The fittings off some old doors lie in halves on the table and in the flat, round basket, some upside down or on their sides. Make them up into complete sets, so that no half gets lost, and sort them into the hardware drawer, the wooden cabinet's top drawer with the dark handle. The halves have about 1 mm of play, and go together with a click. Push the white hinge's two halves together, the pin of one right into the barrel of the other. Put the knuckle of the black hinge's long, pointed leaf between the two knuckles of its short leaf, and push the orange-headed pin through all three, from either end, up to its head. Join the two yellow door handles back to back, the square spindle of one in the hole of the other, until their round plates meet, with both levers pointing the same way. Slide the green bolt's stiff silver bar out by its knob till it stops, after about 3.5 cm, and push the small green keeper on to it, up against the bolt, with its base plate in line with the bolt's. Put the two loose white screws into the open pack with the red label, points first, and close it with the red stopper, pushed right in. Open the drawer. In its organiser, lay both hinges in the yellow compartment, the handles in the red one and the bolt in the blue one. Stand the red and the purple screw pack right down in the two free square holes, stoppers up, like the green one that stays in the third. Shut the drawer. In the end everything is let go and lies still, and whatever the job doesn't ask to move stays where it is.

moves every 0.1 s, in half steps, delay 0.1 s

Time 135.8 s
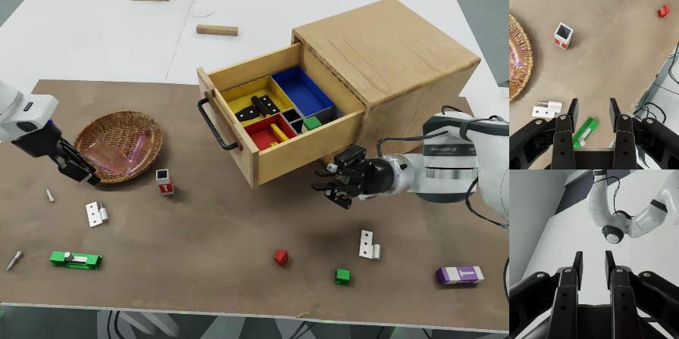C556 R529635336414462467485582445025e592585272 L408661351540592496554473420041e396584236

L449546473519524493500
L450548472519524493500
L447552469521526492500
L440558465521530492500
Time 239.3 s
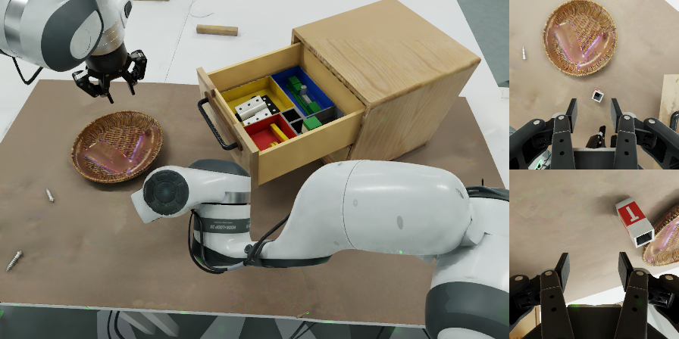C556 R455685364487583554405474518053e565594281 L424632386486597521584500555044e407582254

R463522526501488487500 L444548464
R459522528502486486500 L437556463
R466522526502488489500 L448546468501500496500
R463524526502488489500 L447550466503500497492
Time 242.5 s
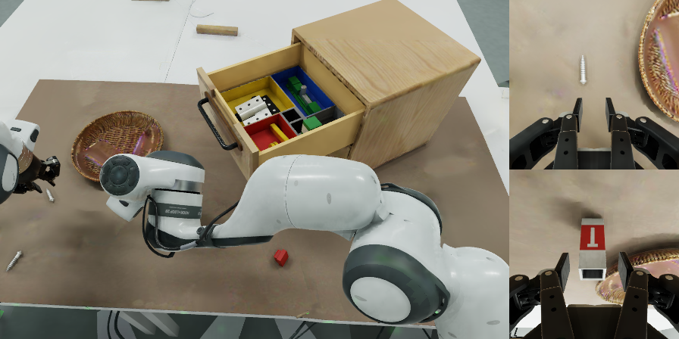C556 R436696372491587549401500483053e550614295 L359696367486597520580499560031e398582252

R504500498 L476542500
R504500498 L482536500
R504500498 L487530499
R504500498 L490526499503496497500
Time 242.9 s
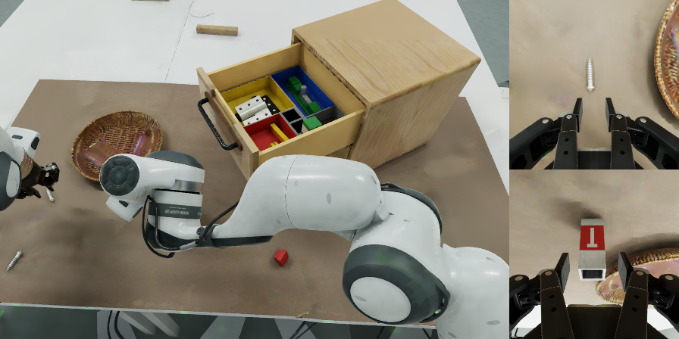C556 R436696372491587549401499484053e550614295 L355702367484597520580501560031e398582257

R504500498 L492524501
R504500498 L493524499
R504500498 L493524499
R504500498 L494520498
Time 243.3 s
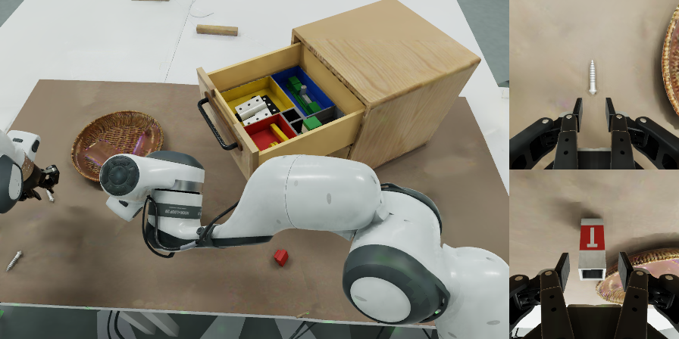C556 R436696372491587549401499484053e550614295 L354704367484597520579500561031e398582259

R504500498 L496514499
L499510499
R503498500 L500506500
R503496500 L501506499
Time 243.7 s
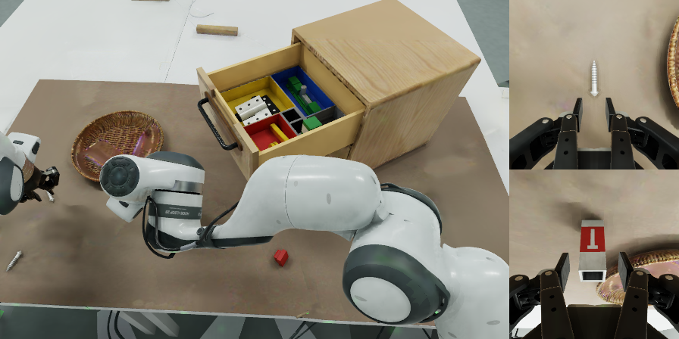C556 R436697372491587549401500484053e550614295 L354706367484597520579501561031e398582260

R503496500 L501504499
R503496500 L501504499
L500504497
hold
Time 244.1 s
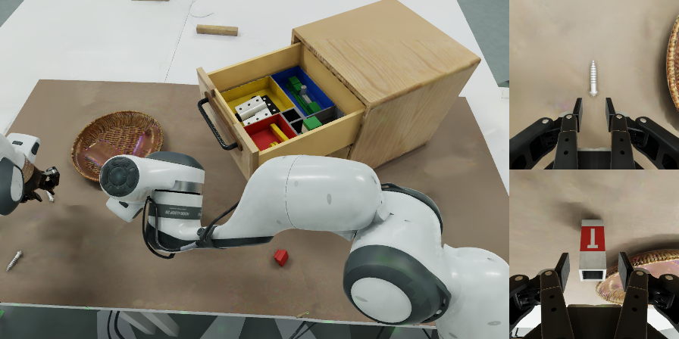C556 R436696372491586550401500484053e550614295 L354706367485597521579499561031e398582261

hold
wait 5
R499508504 L499508504
R498516509 L498516506
R495532517 L495534509
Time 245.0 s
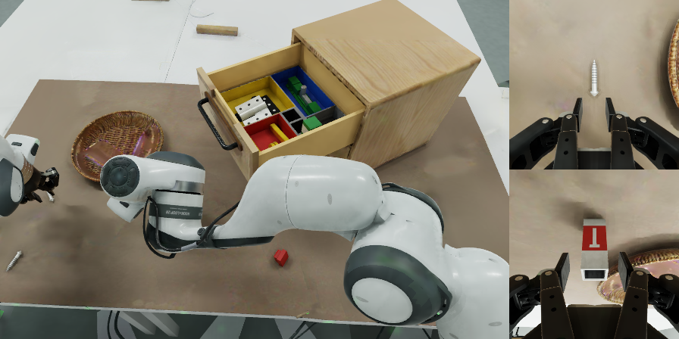C556 R437696372492586550401500484053e550614295 L354707367485597521579498561031e398583262

R490546523 L492548512499500501500
R483550525 L492550512
R477552525 L494546513
R473542521 L497534513
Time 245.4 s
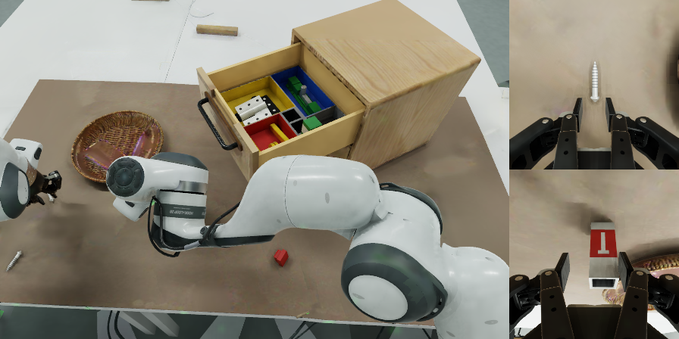C556 R439701375494587550401502484053e550615296 L352713368485597521579499562031e399583267

R470532519 L499524513
R470520516499500504492 L502512513499502501493
R470514513499500504492 L502504513499502501493
R471510512500500506488 L504500514499502501489
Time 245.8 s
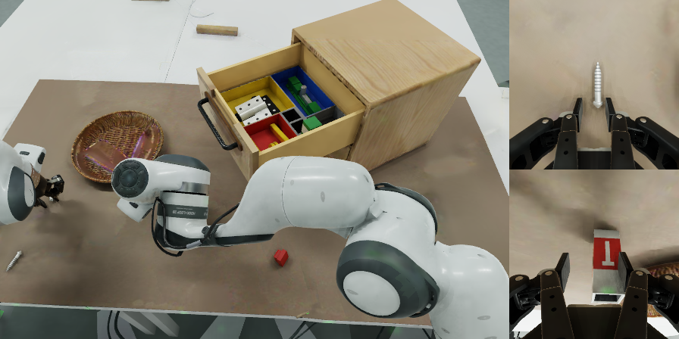C556 R439704376494587549401501485045e549617297 L352716368485597520579499561025e399584271

R471510509499498504495 L504498514499500501495
R472510507 L504498511
R474510509 L504498511
R481506510 L502498510
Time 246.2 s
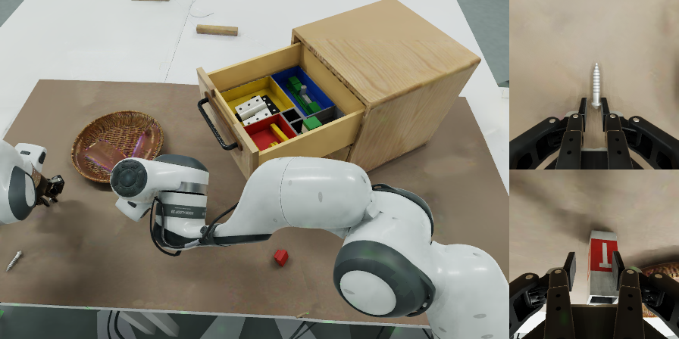C556 R437705376493587549401500485040e548619298 L352716369485597521579500561020e399584272

R489500509 L500500506
R495496506
R499494504
R501494501 L498500496
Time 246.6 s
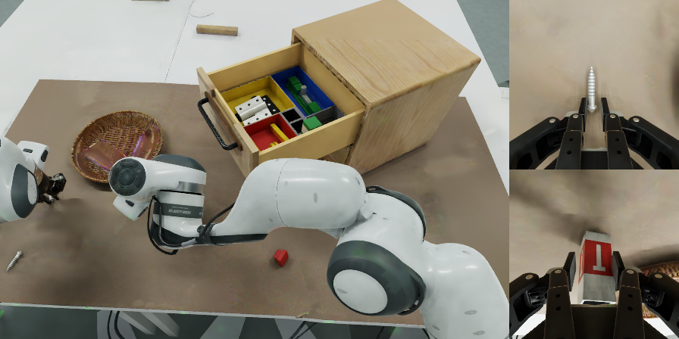C556 R435706377491587549401499484040e547621298 L352716370484597521579500561020e399584272

R503496497 L500498494
R503500497 L501498496
R504500496 L501498496
R504500496 L503498497
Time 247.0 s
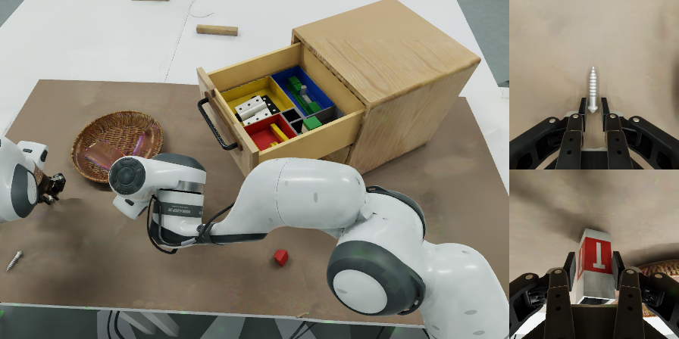C556 R435706377491587549401499484040e547621298 L352716370484597520579500562020e399584273

R505500497
R504500498
R504500498
R504500498
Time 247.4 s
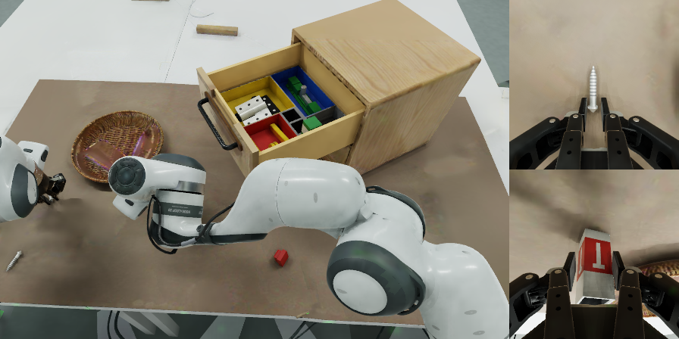C556 R435706377491587549401499484040e547621298 L352716370484597520579501562020e399584273

R504500498
R505500497
R504500498501502499481 L501498499501500499481
R504500498501502499481 L501498499501500499481
R504498498501502499482 L501498499501500499481
R504496498 L501498499500500500490
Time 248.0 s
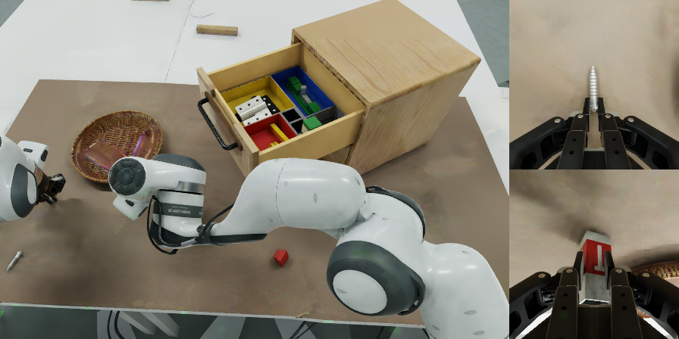C556 R435706377491587549401499484021e547621298 L352716370484597520579500562011e399584272

R504496498 L501498499500502500490
R504496498 L501498499500502500490
R504496498
R503498500
hold
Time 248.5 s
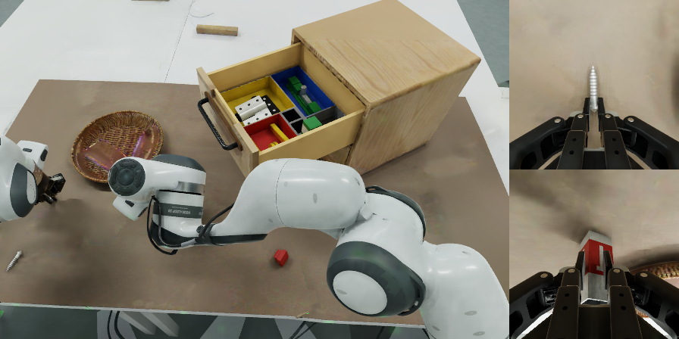C556 R435706377492587549401500483021e547621298 L352716370484597520579500562011e399584272

hold
hold
R501486499 L501488499
R501474499 L501476499
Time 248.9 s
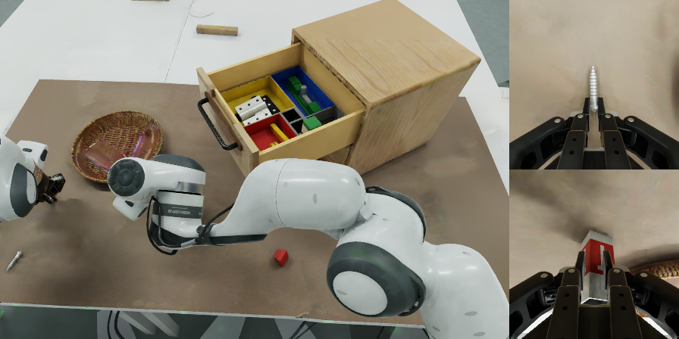C556 R436705377492587549401500484021e547620298 L352716370484597520579500561011e399584271

R500446500 L500448500
R499424499 L499424499
R498426496 L496420502
R495436493494498500500 L493426502
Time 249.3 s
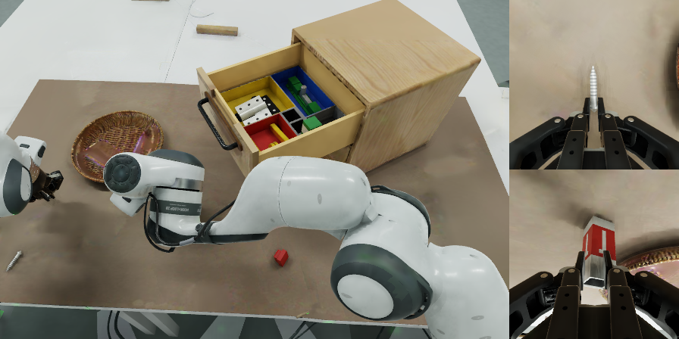C556 R436696378493585552401501486021e548617296 L353708370485597520581501559011e399583266

R495462493493496502500 L493452502503494500490
R493486496492496501500 L492476501501494501490
R493502496492494501500 L490492502501494501490
R493508496492494501500 L490500502499494501490
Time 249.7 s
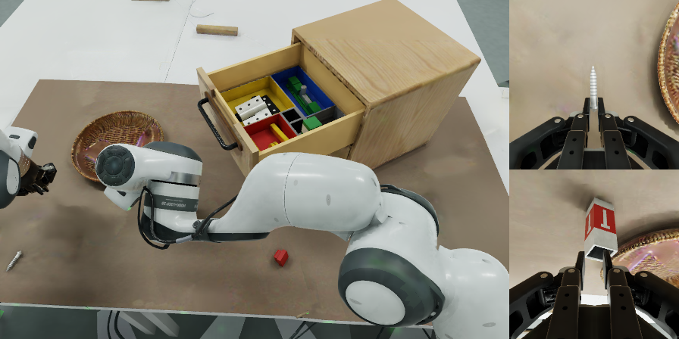C556 R437691378493585553401501486021e549615295 L353702369485597521581499559011e398582260

R493508496492494501500 L492502503499494501490
R493508496492496501500 L492502503499494501490
R493506499493496502500 L490502505
R493504502493498502500 L493502505
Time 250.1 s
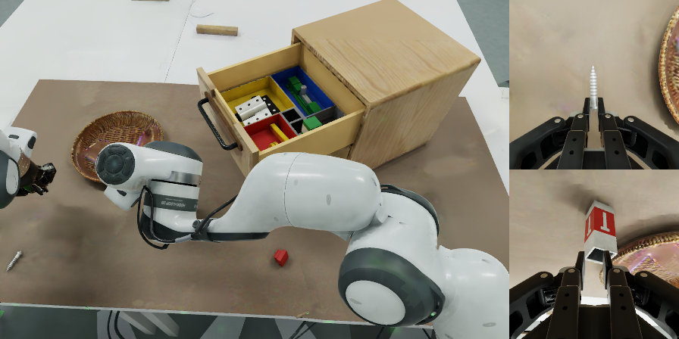C556 R437691377493586551401501485021e549615295 L353702369485597520579499561011e398582259

R493504502 L495502506
R492504503 L496502507
R493504502 L498502506
R496504502 L499502504
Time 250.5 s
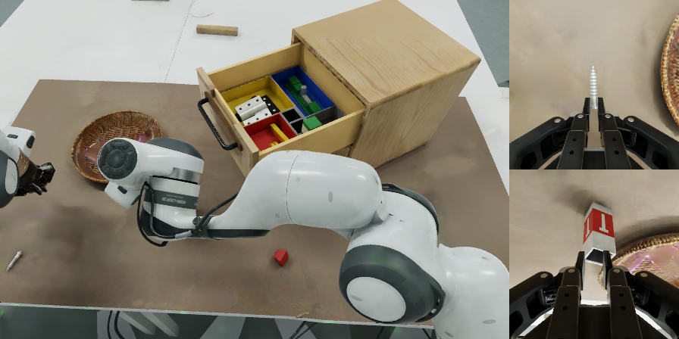C556 R436692377492587549401500484021e549616296 L352702369484597520579500561011e398582260

hold
hold
hold
hold
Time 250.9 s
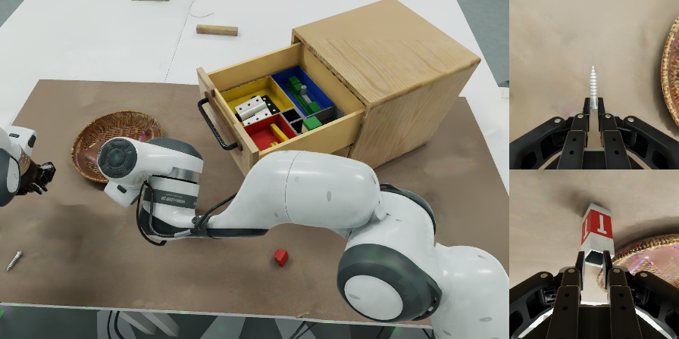C556 R436692377492587549401499484021e548616296 L352702370484597520579501561011e398582261

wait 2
R498498485507504498500
R495496472513510498500
R492494445524520497506
R491488425535530494506
R501486439531526495506
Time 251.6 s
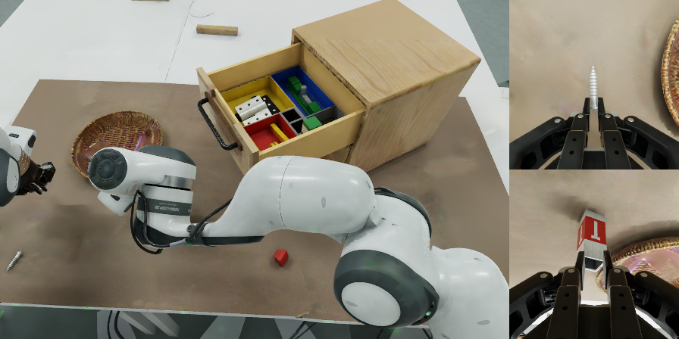C556 R433693371496584553400502491026e545616293 L352702370484597520579501561011e398582261

R502492443535528496514
R504500456540530498514
R505524488547534499523
R499542510548534500511
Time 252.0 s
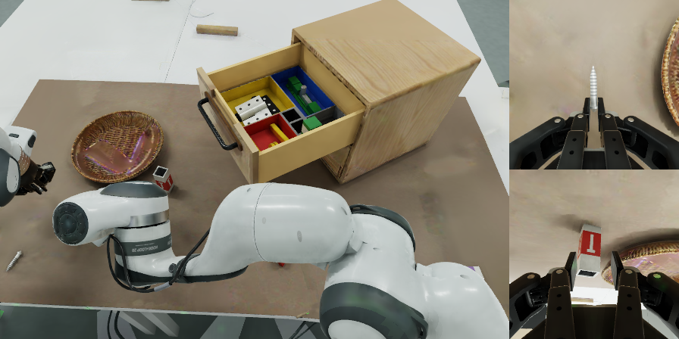C556 R431694361507575566400506505041e538618286 L352702370484597520579501561011e398582261

R496540523537526501509
R491538543533520502500
R490528553530518505500
R491520556529516504500
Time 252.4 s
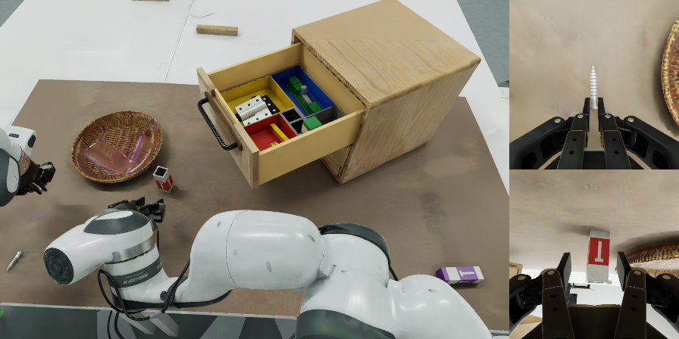C556 R432701363517564575402506517049e531625282 L352702370484597520579501561011e398582261

R489516549526514504500
R487512539523512504500
R488506529519508506500
R487502526517506505500
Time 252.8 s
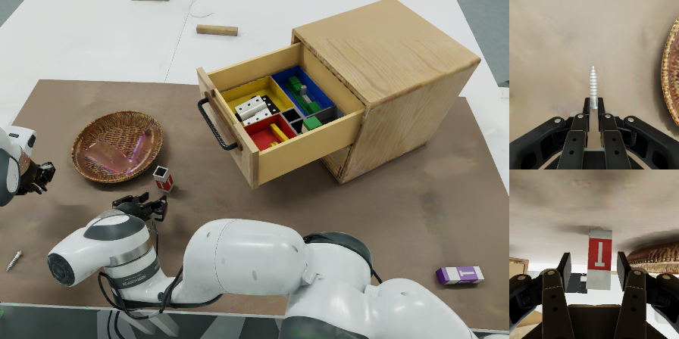C556 R432705368522558579403505523049e528632282 L352702370484597520579501561011e398582261

R490500526517506505500
R492500527517506505500
R492502527519506506500
R492502527517506505500
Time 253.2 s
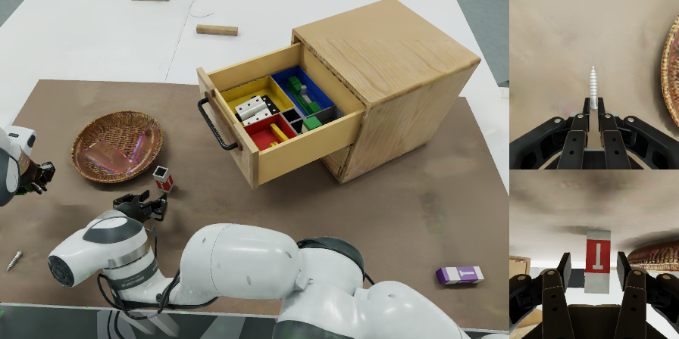C556 R432706370523555580403504526049e526636281 L352702370484597520579500561011e398582261

R493500523516506503500
R493496517513504503500
R491494513512502505500
R491490513512500505500
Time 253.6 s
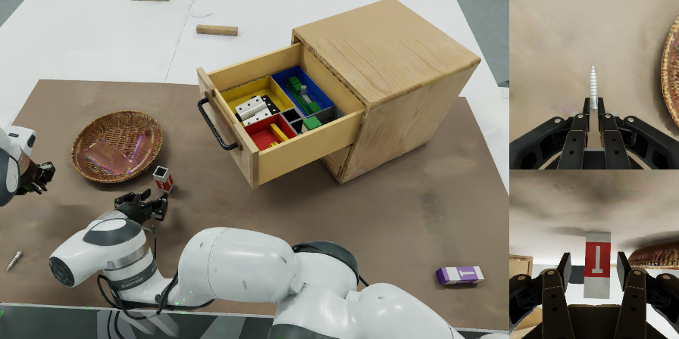C556 R432707372525553581404503528049e524639281 L352702370484597520579500561011e398582261

R492490512512500505500
R494490513510500504500
R495494509507500504500
R495498506
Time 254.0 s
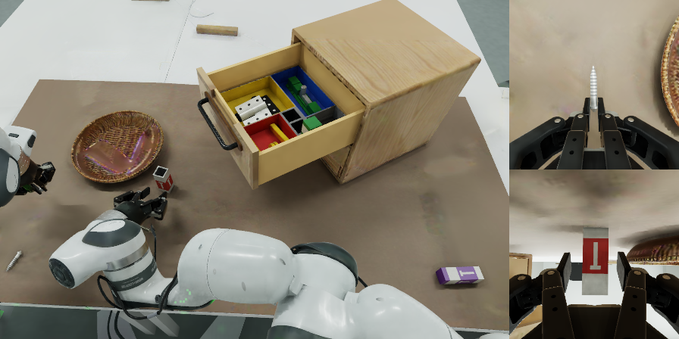C556 R431706373525551583404501528049e524639281 L352702370484597520579500561011e398582261

R497500503
hold
hold
hold
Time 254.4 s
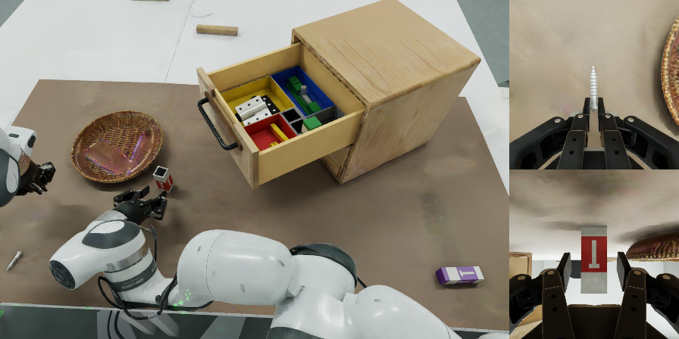C556 R431706373525550583404500529049e524640281 L352702370484597520579500561011e398582261

hold
R499506507
R502510515
R506518529
R511526542499502501500
R511528545
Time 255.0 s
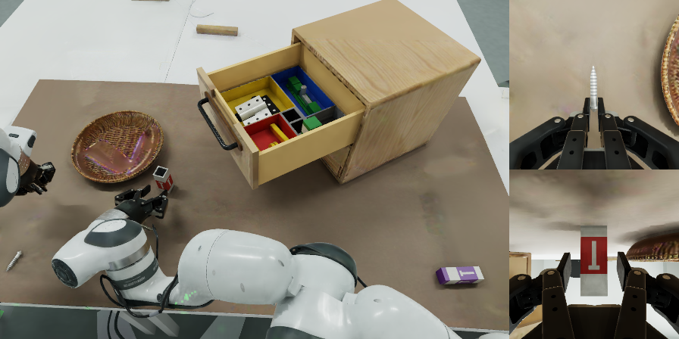C556 R432707376525549584404500529049e524641282 L352702370484597520579500561011e398582261

R510528543
R505522534
R502516525
R500510516497498500495
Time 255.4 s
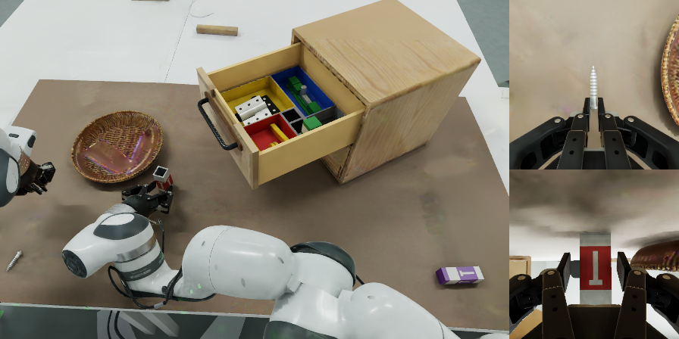C556 R434710381526549583405499530049e524644283 L352702370484597520579500561011e398582261

R498506509496498499495
R499504507497498497495
R498502506
R499504504
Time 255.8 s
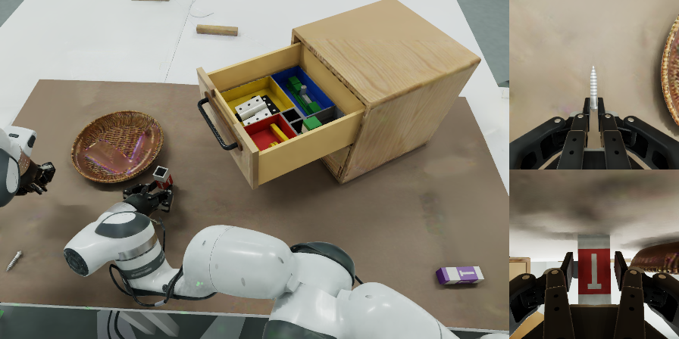C556 R434710381526549583405498530044e524645284 L352702370484597520579500561011e398582261

R499502504
R499502504
hold
hold
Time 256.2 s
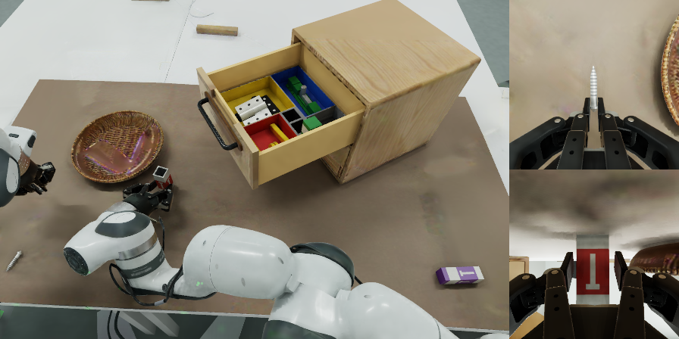C556 R433710382526549583404500529044e524646284 L352702370484597520579500561011e398582261

hold
hold
hold
hold
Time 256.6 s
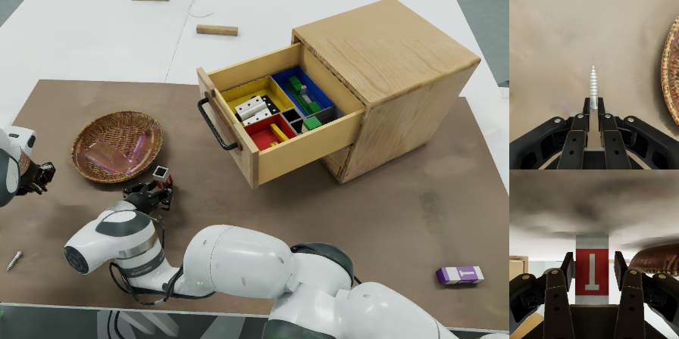C556 R433711382526549583404500529044e524646284 L352702370484597520579500561011e398582261

hold
hold
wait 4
R501500499499500501494
R501500499499500501494
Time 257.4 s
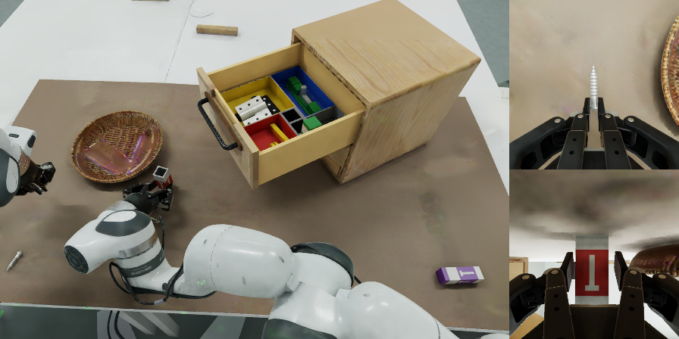C556 R433711382525550583404500529044e524646284 L352702370484597520579500561011e398582261

R501500499500500500494
hold
hold
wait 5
R501500499500500500483
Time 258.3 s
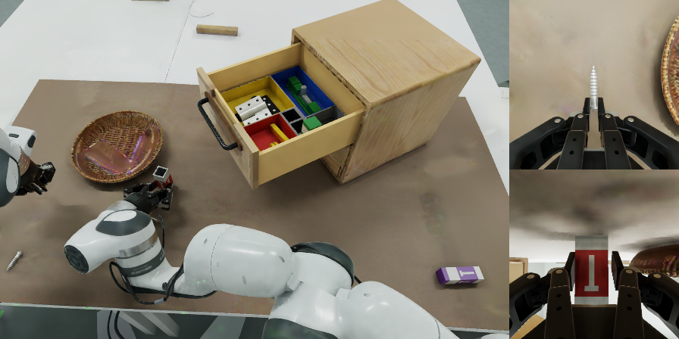C556 R433711382525550583404500529038e524646284 L352702370484597520579500561011e398582261

R501500499500500500483
R501500499500500500484
R501500499500500500489
R501500499500500500489
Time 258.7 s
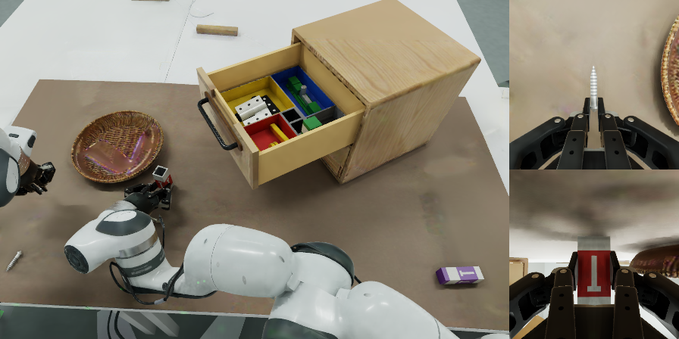C556 R433711382525550583404500529032e524646284 L352702370484597520579500561011e398582261

R501500499500500500489
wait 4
R501486499
R500474500
R501444501
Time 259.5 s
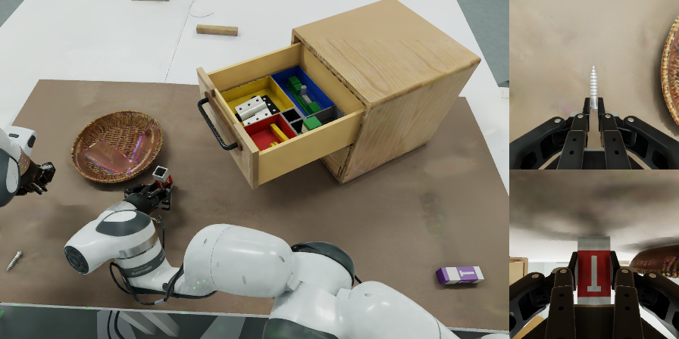C556 R433710382525550583404500529032e524645284 L352702370484597520579500561011e398582261

R501420501
R503418500
R507428501
R511454499
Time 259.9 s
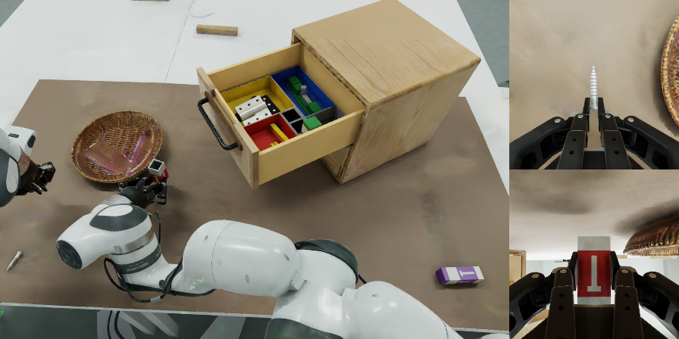C556 R432700382523550584404498528032e525641283 L352702370484597520579500561011e398582261

R514476502
R514492502498504496490
R514496502498504496490
R514494502498504496490
